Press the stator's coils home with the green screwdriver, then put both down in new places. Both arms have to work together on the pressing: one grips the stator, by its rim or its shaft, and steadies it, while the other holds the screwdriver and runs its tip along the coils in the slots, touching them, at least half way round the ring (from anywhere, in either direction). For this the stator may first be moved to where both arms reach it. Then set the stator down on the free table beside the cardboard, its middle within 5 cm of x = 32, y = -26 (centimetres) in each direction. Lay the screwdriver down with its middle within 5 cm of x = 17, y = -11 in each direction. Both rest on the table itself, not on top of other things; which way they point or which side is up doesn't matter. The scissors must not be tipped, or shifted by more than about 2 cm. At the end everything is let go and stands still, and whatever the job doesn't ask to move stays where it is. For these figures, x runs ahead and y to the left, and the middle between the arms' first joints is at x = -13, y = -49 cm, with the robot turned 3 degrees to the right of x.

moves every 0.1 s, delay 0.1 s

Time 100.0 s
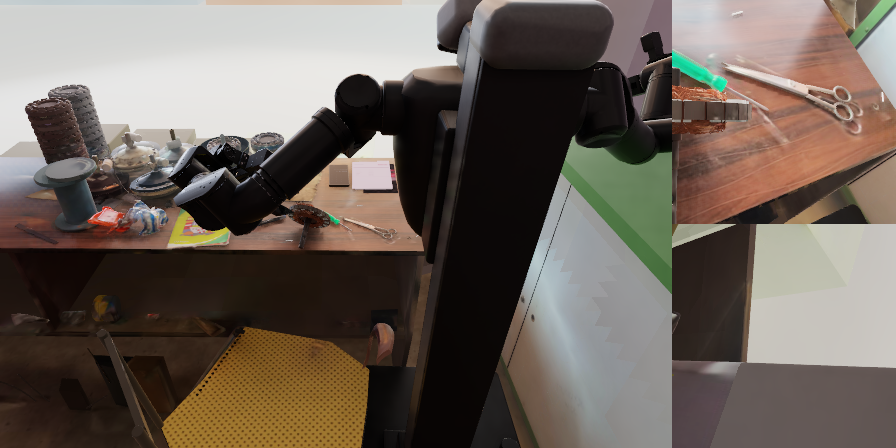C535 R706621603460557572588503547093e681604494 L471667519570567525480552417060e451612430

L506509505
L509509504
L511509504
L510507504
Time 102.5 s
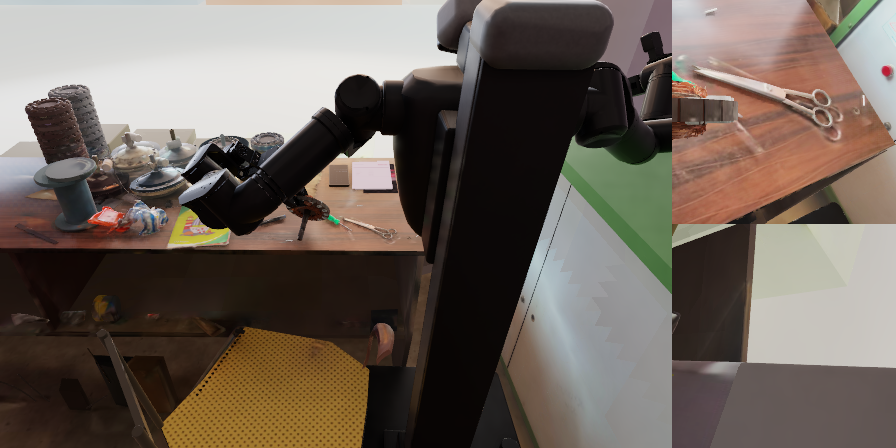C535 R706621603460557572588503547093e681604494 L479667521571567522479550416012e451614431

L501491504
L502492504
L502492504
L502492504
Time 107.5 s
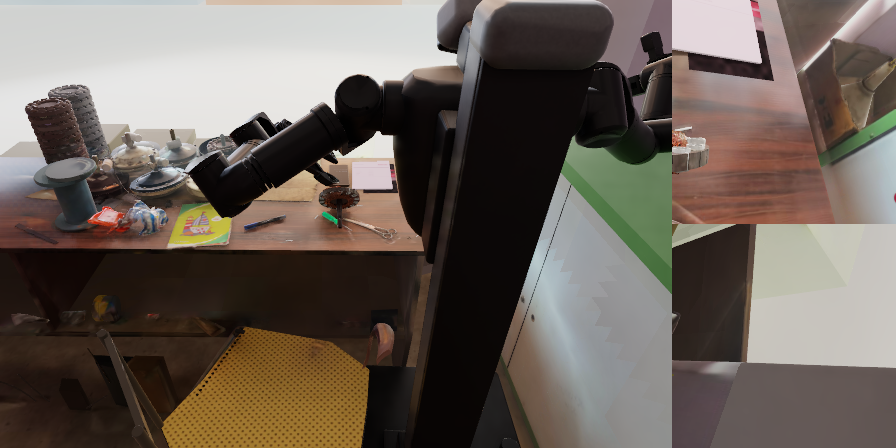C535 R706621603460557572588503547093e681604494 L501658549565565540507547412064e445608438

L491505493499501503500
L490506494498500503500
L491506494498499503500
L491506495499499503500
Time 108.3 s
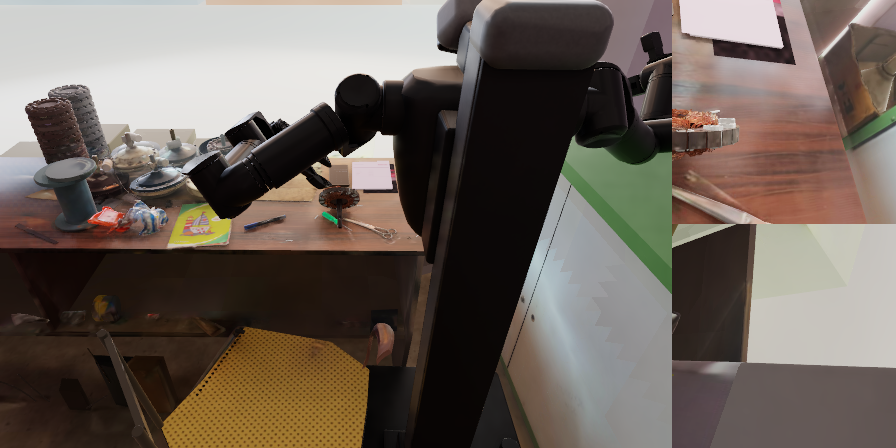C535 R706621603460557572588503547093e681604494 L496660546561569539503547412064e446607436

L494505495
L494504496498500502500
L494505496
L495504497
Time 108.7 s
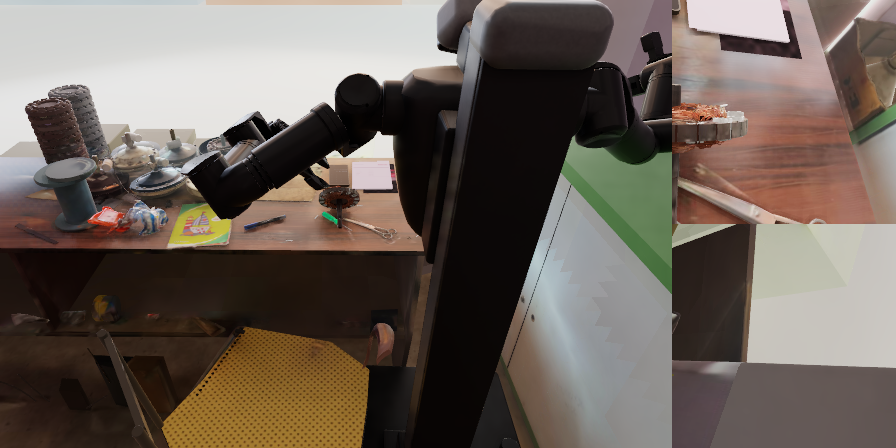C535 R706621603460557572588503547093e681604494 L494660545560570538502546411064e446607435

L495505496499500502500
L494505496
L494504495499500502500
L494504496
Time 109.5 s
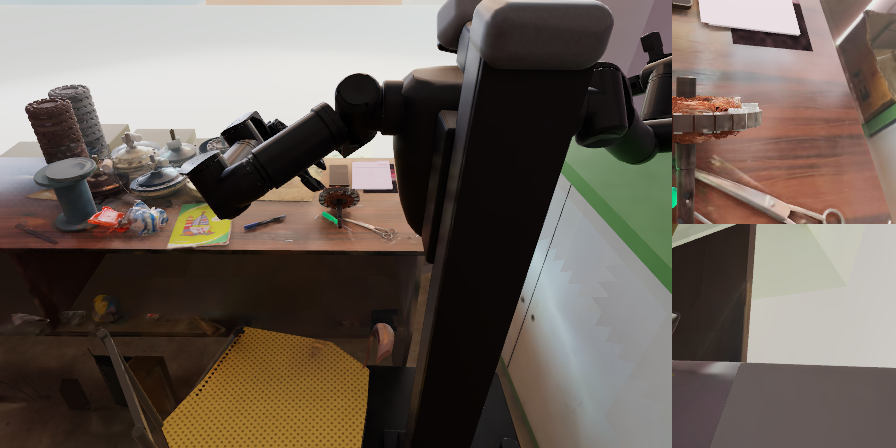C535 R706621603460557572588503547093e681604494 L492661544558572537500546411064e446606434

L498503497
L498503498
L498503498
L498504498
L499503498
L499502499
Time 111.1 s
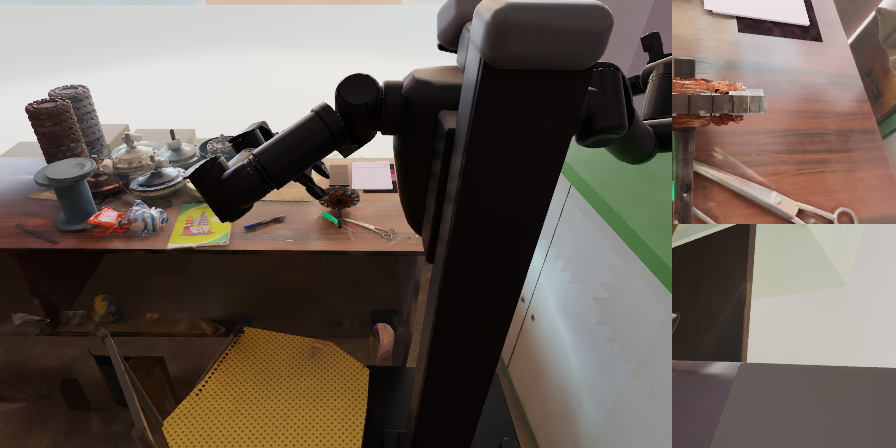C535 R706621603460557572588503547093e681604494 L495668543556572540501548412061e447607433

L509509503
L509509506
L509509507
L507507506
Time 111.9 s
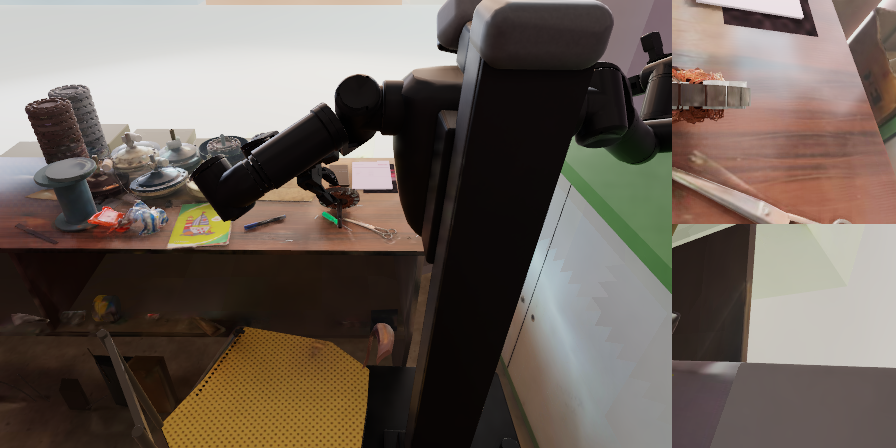C535 R706621603460557572588503547093e681604494 L502676547556571541502549413050e447610438

L504503503500501500460
L501500502500500500460
L500499502500500500461
L500501499499500500479
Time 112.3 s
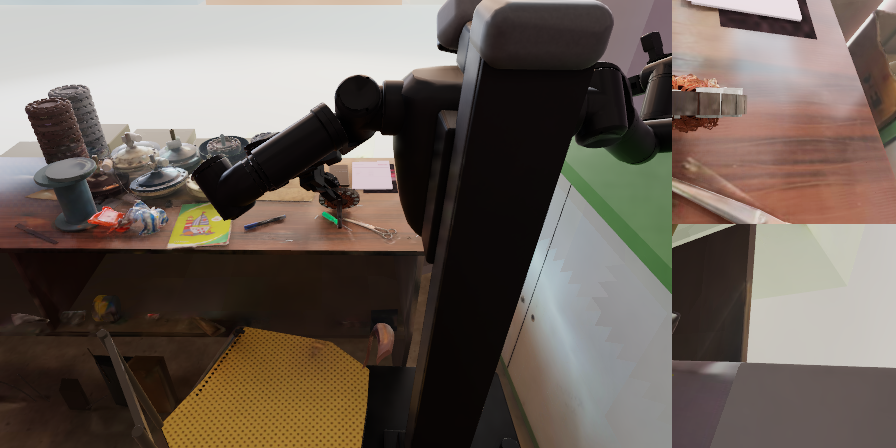C535 R706621603460557572588503547093e681604494 L503677549557571542502550413016e446610439

L500503497499501500488
L500503497499501500488
L500503497499500500488
L501497497
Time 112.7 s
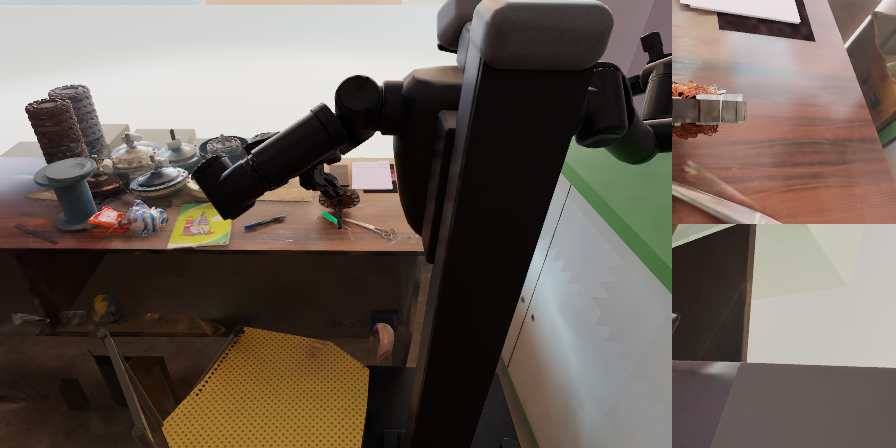C535 R706621603460557572588503547093e681604494 L503676549557571542502550414012e446610439

L501491498
L501489499
L501485502
L502480504
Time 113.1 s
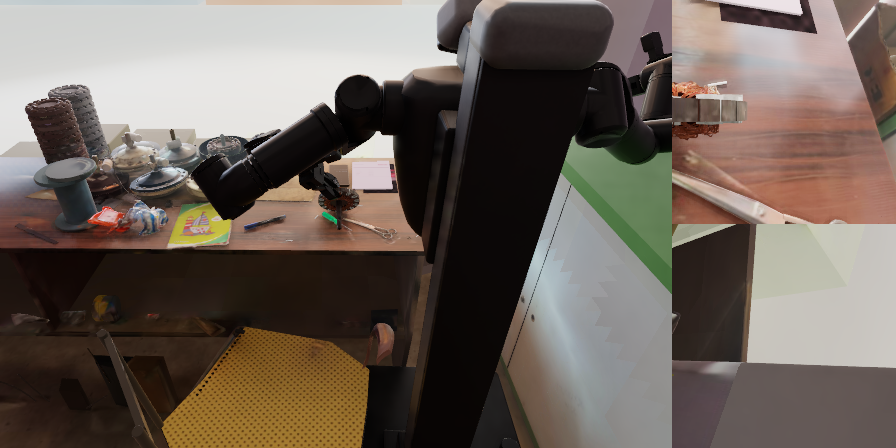C535 R706621603460557572588503547093e681604494 L502676547556573540502547412012e446610439

L503475507503500499490
L504472509504501499490
L504474509505501499490
L503481508505500499490
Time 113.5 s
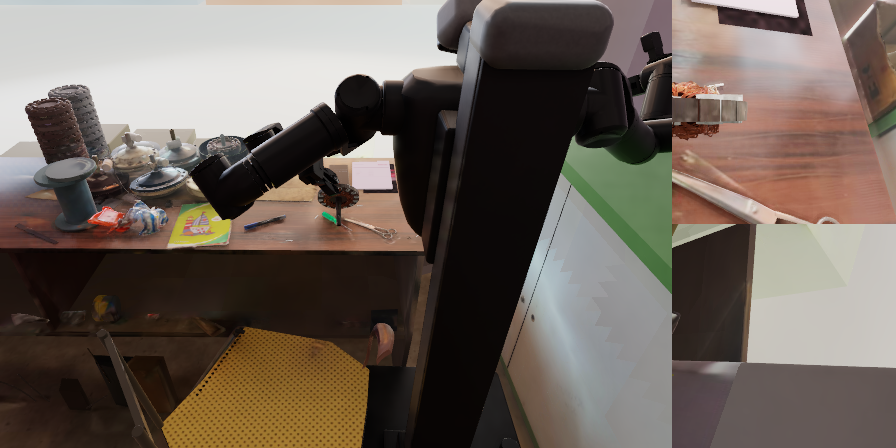C535 R706621603460557572588503547093e681604494 L502671546556573539502546411012e446609438

L503486507504500499490
L503488507504500499490
L504487508504501499490
L504487508504501499490
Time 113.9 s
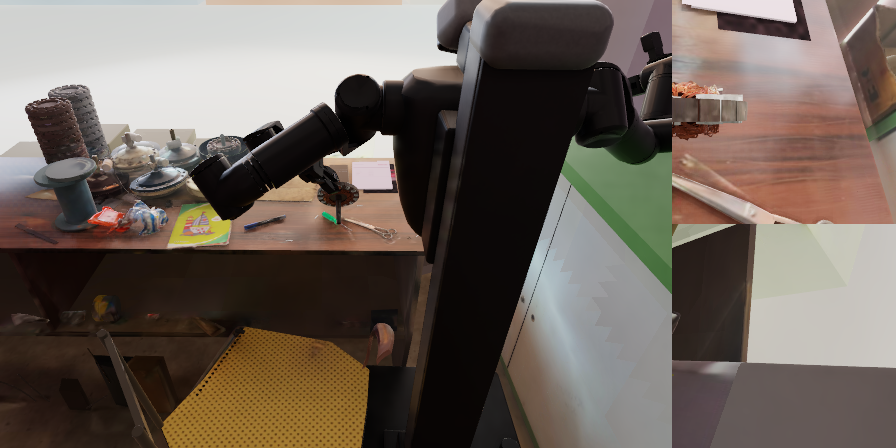C535 R706621603460557572588503547093e681604494 L502670546556573539502546411012e446609437

L504488508504501499490
L502490506503500500490
L502494503
L501497502
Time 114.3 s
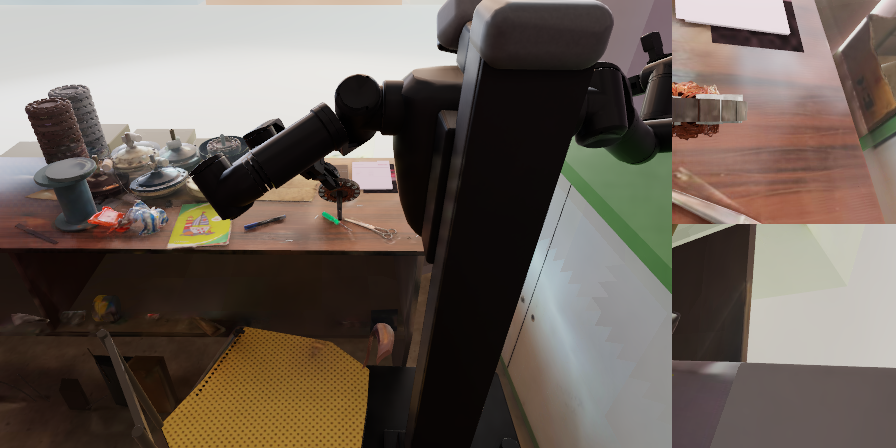C535 R706621603460557572588503547093e681604494 L503667548556572541502548412012e446609438

hold
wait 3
L505501503500497500490
L511501506501495500490
L516500505501495500490
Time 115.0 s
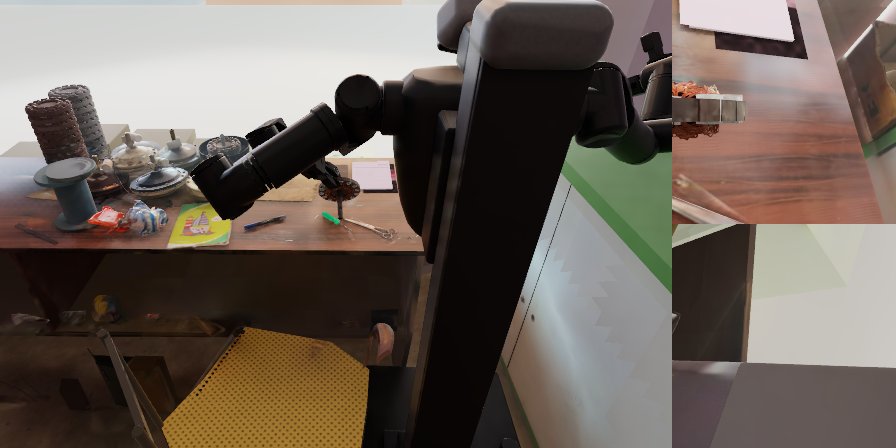C535 R706621603460557572588503547093e681604494 L504667549554572543505549413012e446609438

L516500505501494499490
L515500505501494500490
L514500505500495500490
L516499505500495500490
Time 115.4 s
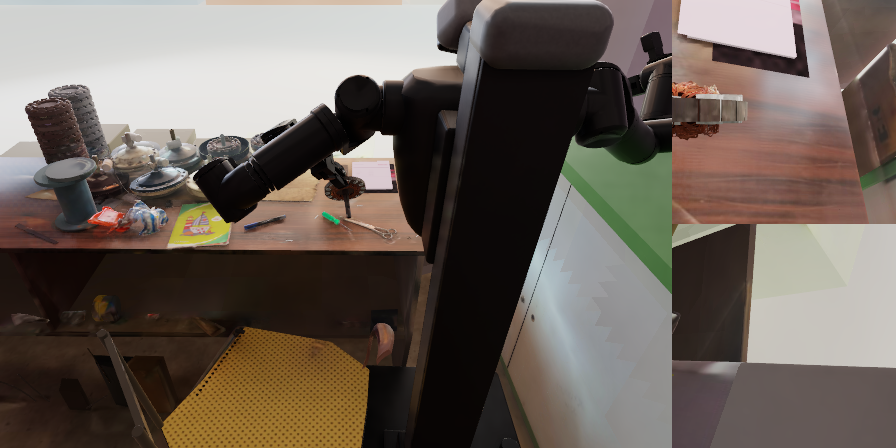C535 R706621603460557572588503547093e681604494 L509668552550572548513549414012e447612439

L515499506501495500490
L517499506502495500490
L516500506501494500490
L516499506501494500490
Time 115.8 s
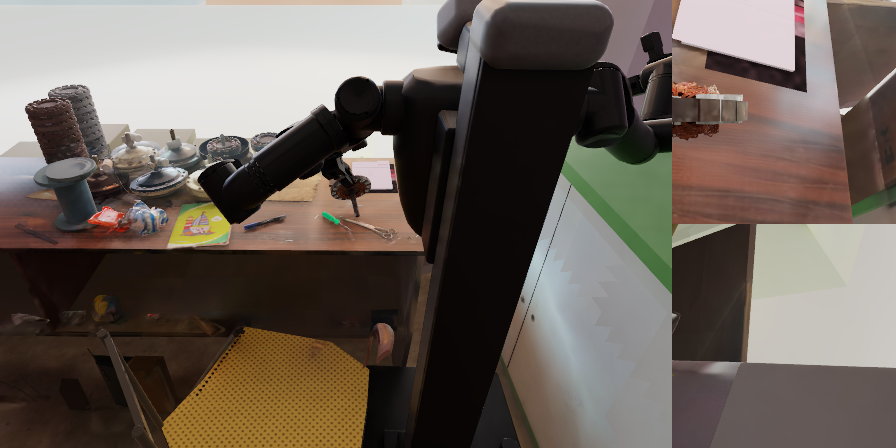C535 R706621603460557572588503547093e681604494 L514669554545572553521549416012e449615442

L516498505501495500490
L516498506502495500490
L516498507502495500490
L516498507501495500490
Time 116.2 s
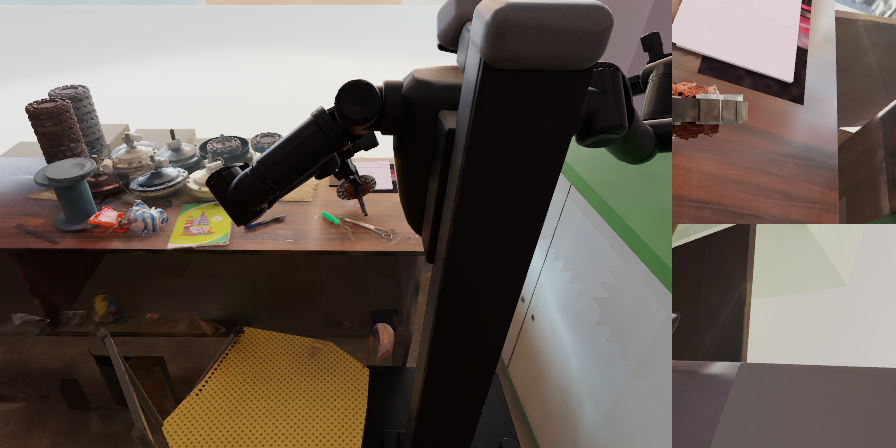C535 R706621603460557572588503547093e681604494 L518670557540572557528550418012e451620447

L517497507501494500490
L517496508502494500490
L517496507502495500490
L513502505
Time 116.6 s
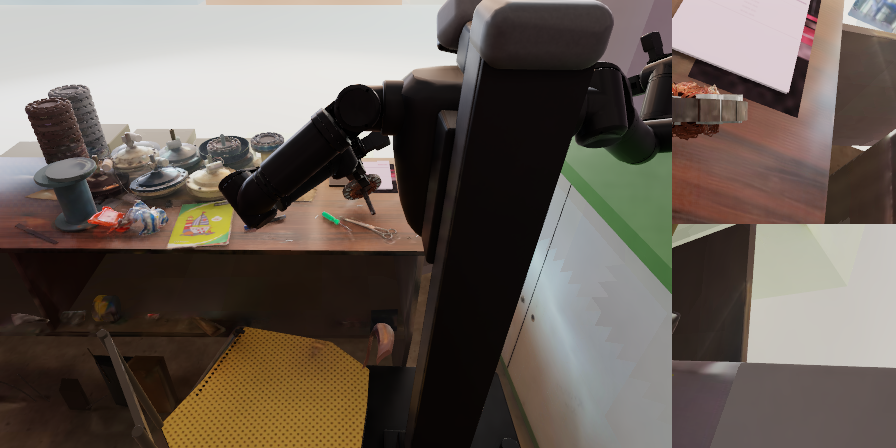C535 R706621603460557572588503547093e681604494 L524670559534572561536550421012e455626453

L509507505
L505511504e508508496
L503511505e508508495
L504508503
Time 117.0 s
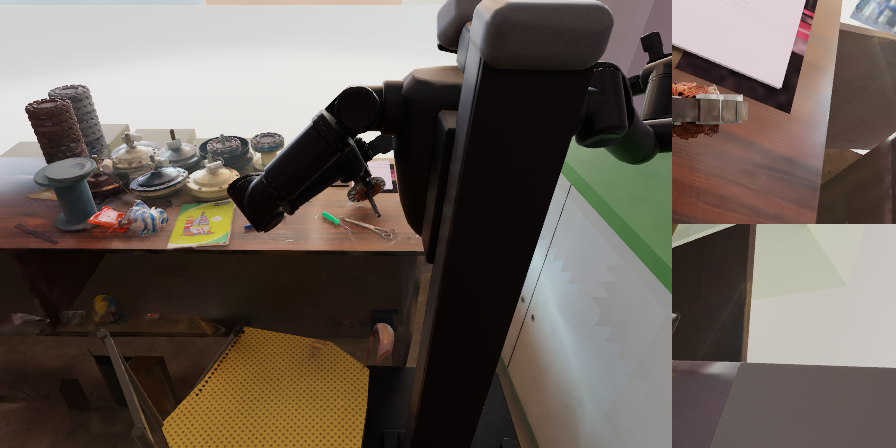C535 R706621603460557572588503547093e681604494 L527674560533572561537550422012e458629455

L502509502
L499508503
L498508501
L498507498
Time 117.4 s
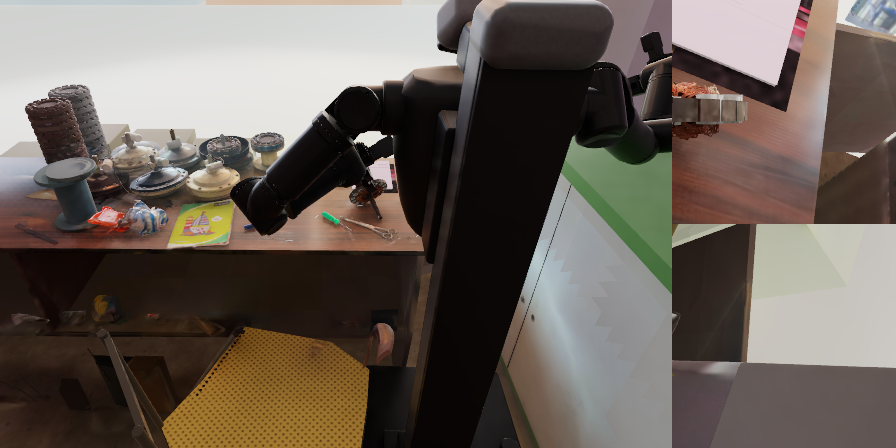C535 R706621603460557572588503547093e681604494 L528676562534570563536552422012e460631454

L498507497499500500535
L498507497499500500535
L497508496498499501529
L498509494497499501512
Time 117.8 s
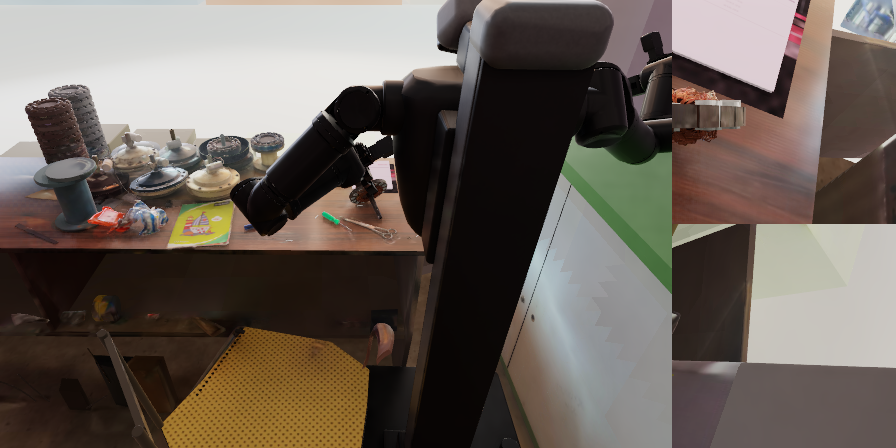C535 R706621603460557572588503547093e681604494 L528676563534569564537553423038e460630454

L498503491
L496495491
L494491490
L494491490
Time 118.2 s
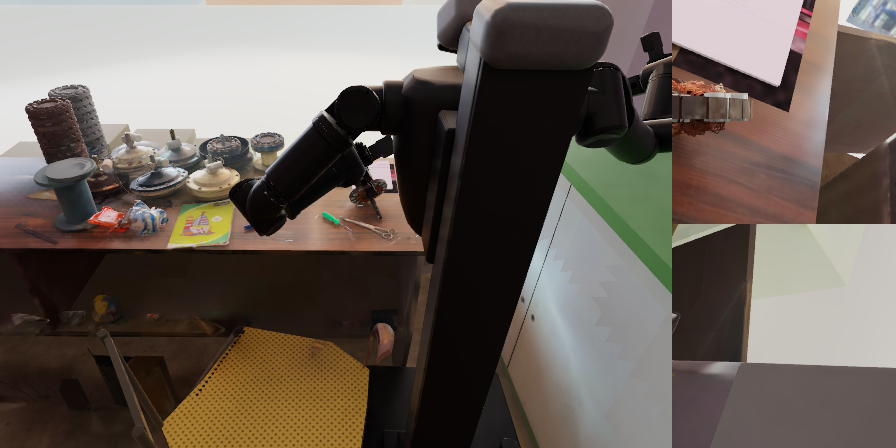C535 R706621603460557572588503547093e681604494 L527675560533570563537552423045e459630453

L495492489
L495491489
L495491489
L495492491
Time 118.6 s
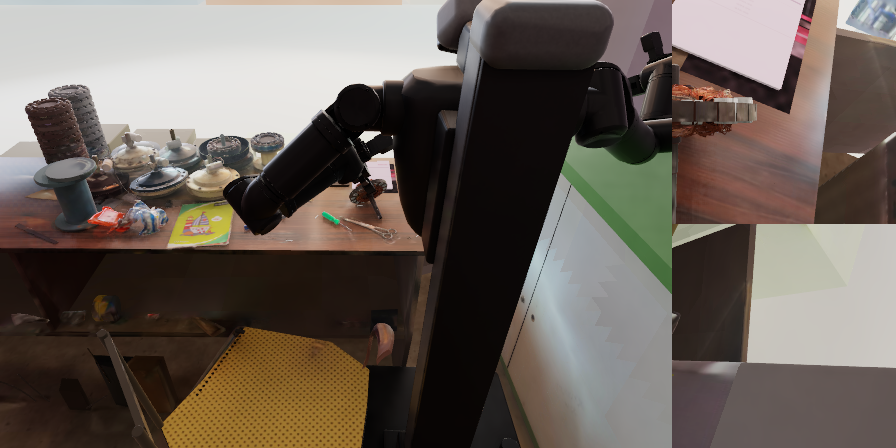C535 R706621603460557572588503547093e681604494 L525670557533570563537552423045e457627451

L497491494500500500493
L498489497500500500493
L499488498499500500495
L499487499
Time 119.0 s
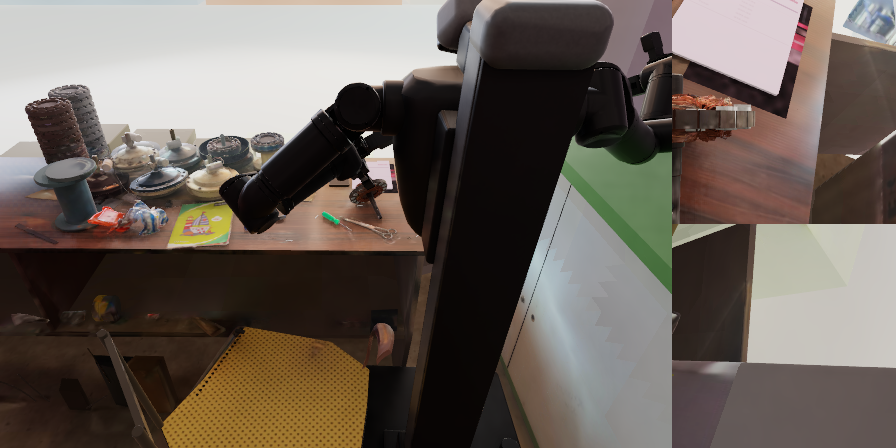C535 R706621603460557572588503547093e681604494 L525666555534570563537551423040e456626450

L500486500
L500486500
L500488500e502503506
L500494499e503503502
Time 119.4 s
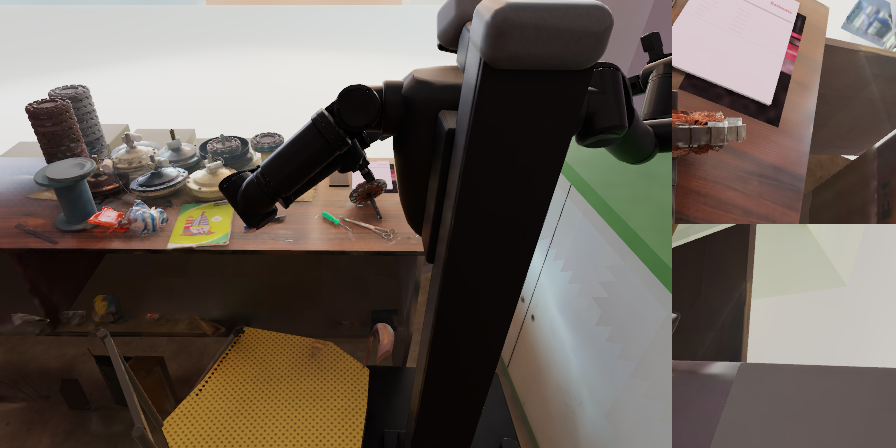C535 R706621603460557572588503547093e681604494 L525660555534570563537551423039e455625453

hold
L500502498
L500502499
L500502499
hold
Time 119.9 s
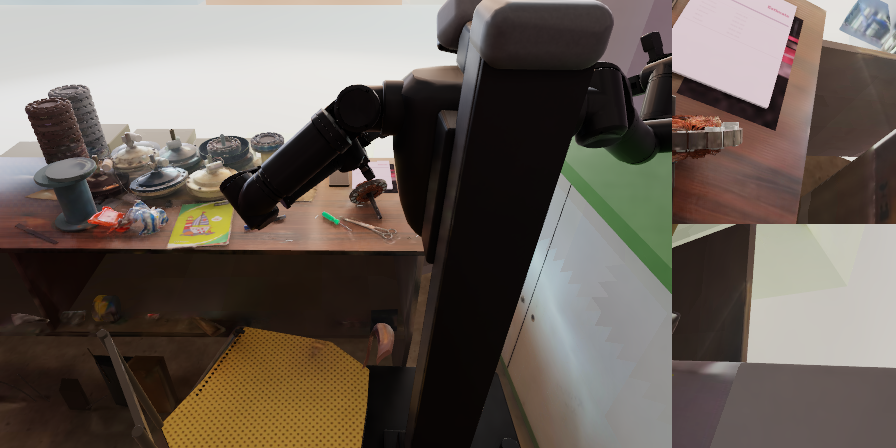C535 R706621603460557572588503547093e681604494 L525659555534570563537551423039e455626453

hold
hold
L496501498498503502494
L493501497497506503494
L487501498497510505500
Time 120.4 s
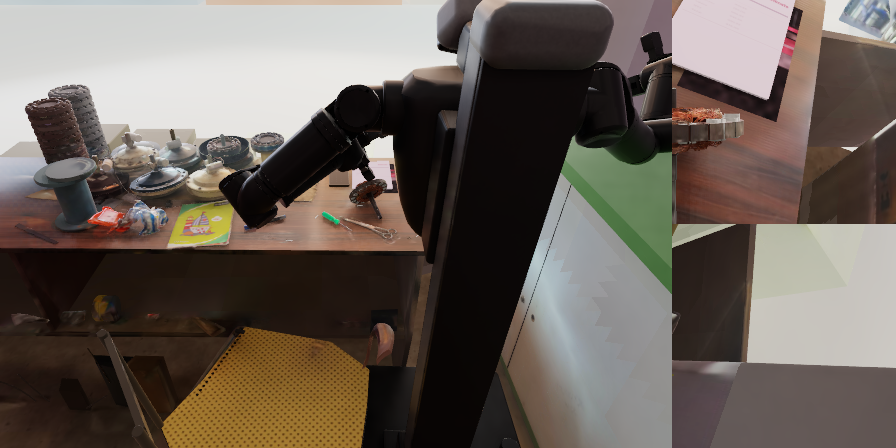C535 R706621603460557572588503547093e681604494 L525659554535572560534550420037e454625454

L484504497495512507500
L484503500497507506500
L486501499497507505500
L487503495494511505500
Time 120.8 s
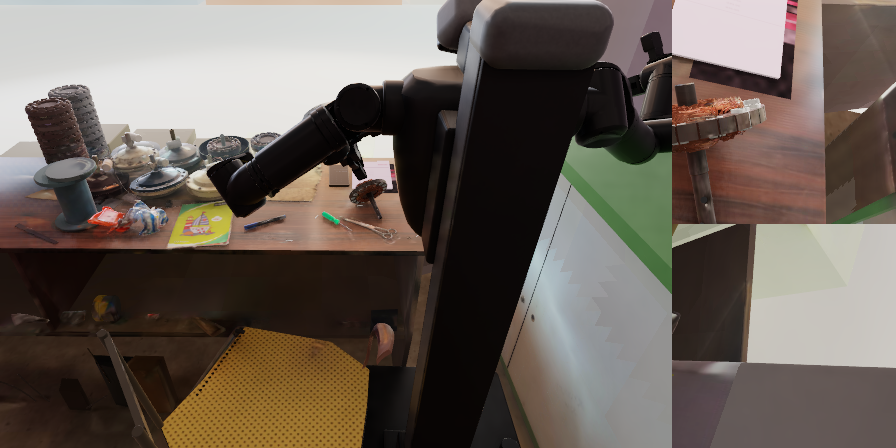C535 R706621603460557572588503547093e681604494 L520660553538578550518547414034e449618454

L484502499496509505500
L483502499497509506500e492488502
L485504495495512506500
L486503498496509505500
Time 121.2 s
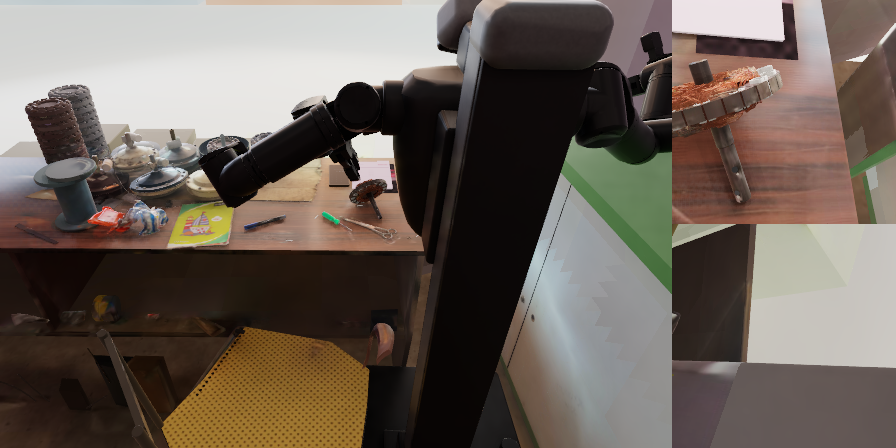C535 R706621603460557572588503547093e681604494 L516661551540583538500542409034e445612455

L485502499496509506500
L485503496495512506500
L487501500497508505500
L487501500496508505500
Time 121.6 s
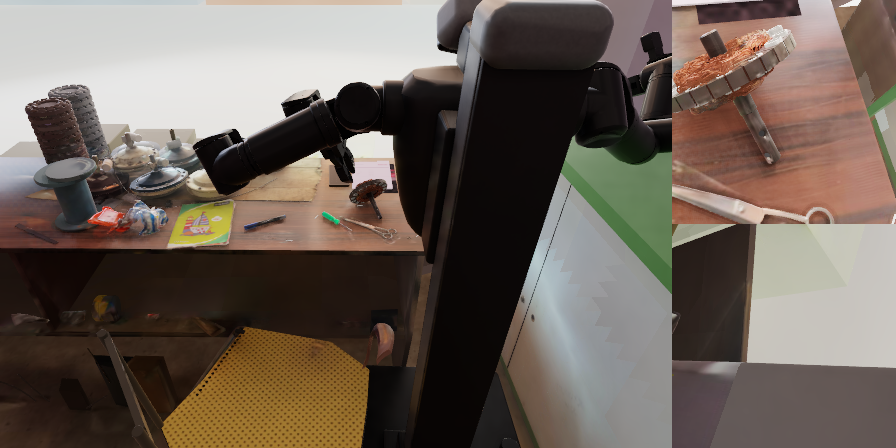C535 R706621603460557572588503547093e681604494 L511662549538588527484535408034e441606459

L487502496495512505500
L486501499496509505500
L487504499496509505500
L488507498496512506500
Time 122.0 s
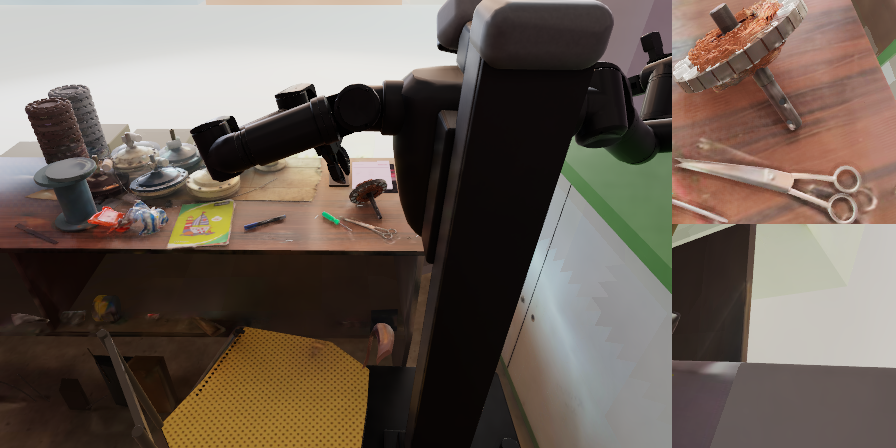C535 R706621603460557572588503547093e681604494 L507663548535592516468528409034e439601463

L490507498496508505500
L492508498496508504500
L493511498496510504500
L491512499496509505500
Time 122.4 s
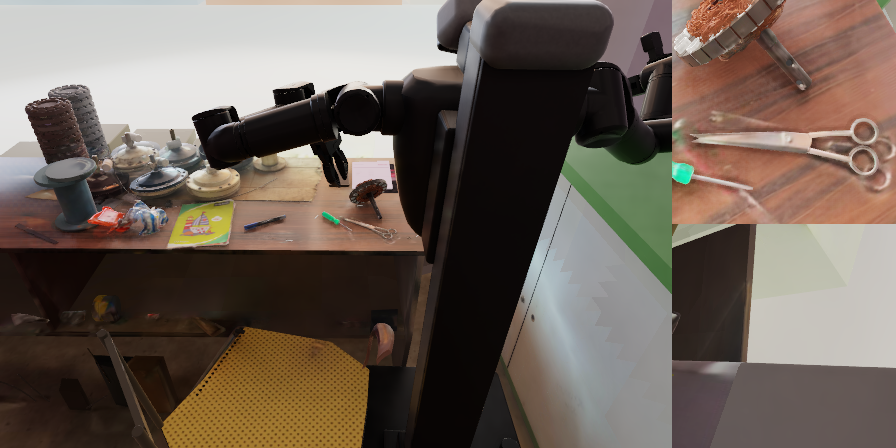C535 R706621603460557572588503547093e681604494 L503666546531595505453520414034e439597468

L495508500497506503500
L497507500498505502500
L495508499498506503500
L495508499497506503500
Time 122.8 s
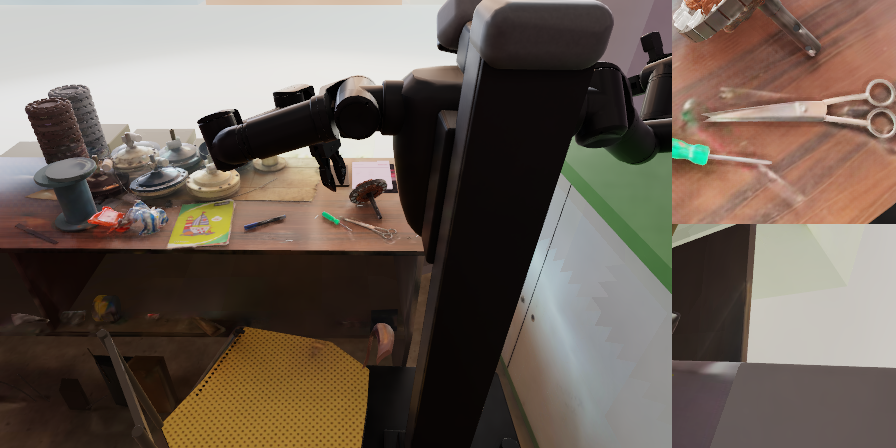C535 R706621603460557572588503547093e681604494 L501670545526597498444513418034e440601472

L496507500497506502500
L497506500498505502500
L498504500499503502500
L498504500499503501500
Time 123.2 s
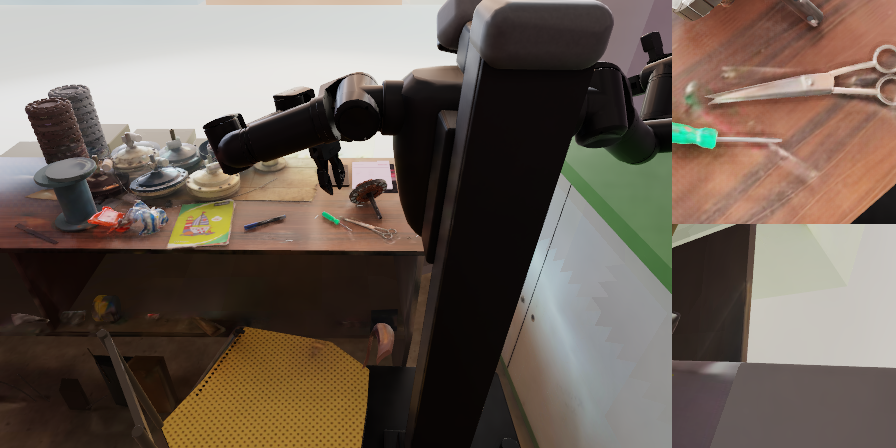C535 R706621603460557572588503547093e681604494 L499672545522597493437508423034e442604475

L497505499498504501500e501498507
L497505499498504502500e500496508
L497504500499503502500
L497504500499503502500
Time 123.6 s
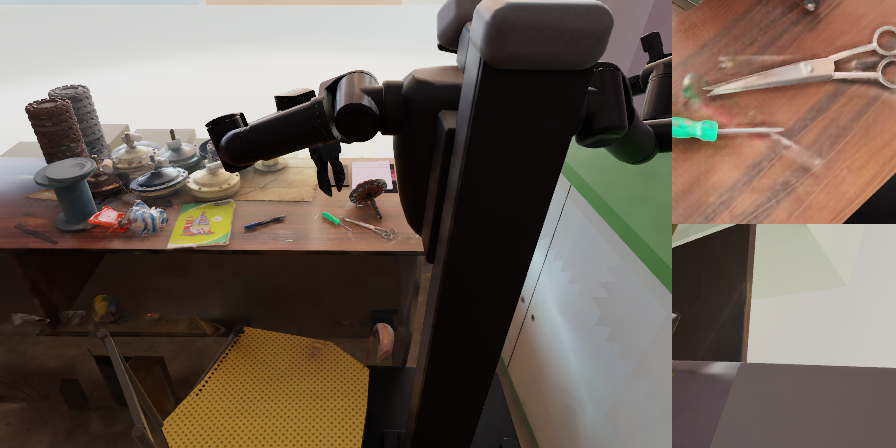C535 R706621603460557572588503547093e681604494 L498674545519598490433505426034e443604477

L497504499498503501500
L498503500499503501500
L498503500499502501500e500496505
L498503499499502501500e499494506
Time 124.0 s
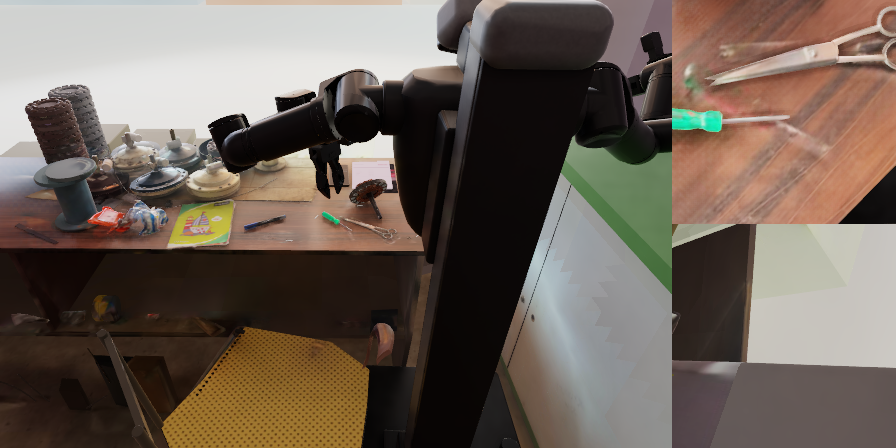C535 R706621603460557572588503547093e681604494 L497676544517598487430503429034e444605478

L497502500
L498502500499502501500
L497503500499503501500
L498504500499503501500
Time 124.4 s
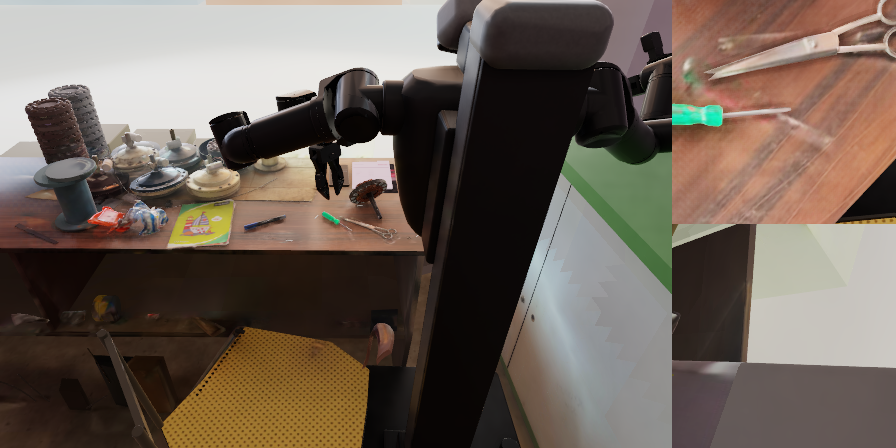C535 R706621603460557572588503547093e681604494 L496677544515598485428501431034e444604480

L498503499499502502500e500495506
L498503499499502501500e499494506
L497502499499502501500
L498501500
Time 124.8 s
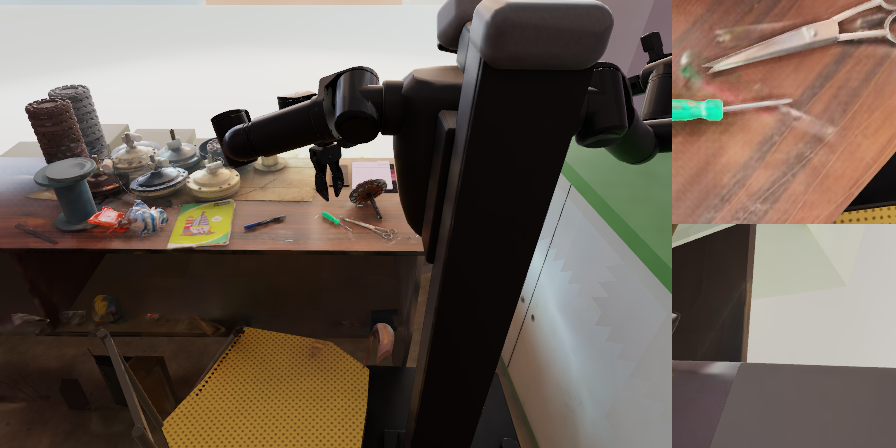C535 R706621603460557572588503547093e681604494 L496678544513598484425499433034e444603482

hold
hold
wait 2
R498498502501500499500e500499500
R494491507502498497500e501497500
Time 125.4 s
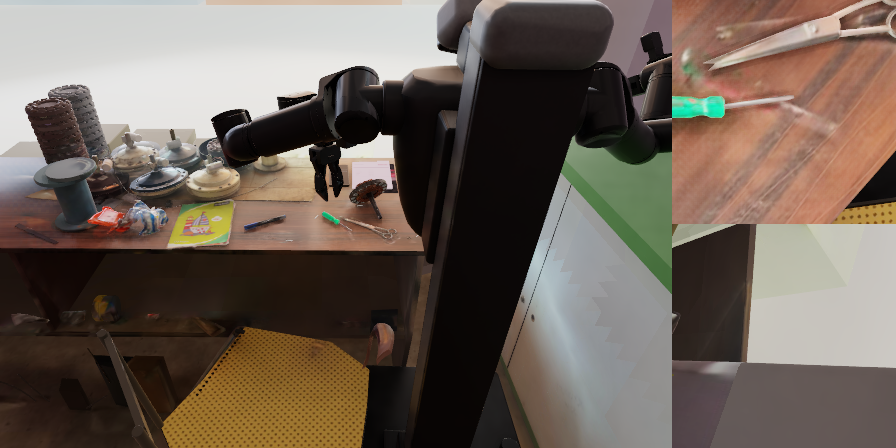C535 R706620603460557572588503547093e681604494 L495678544512598483425498434034e444603482

R486484513503496494500e503493501
R478476520505494491500e505490501
R468473523507492490500e506488500
R460474523507491489500e506487499
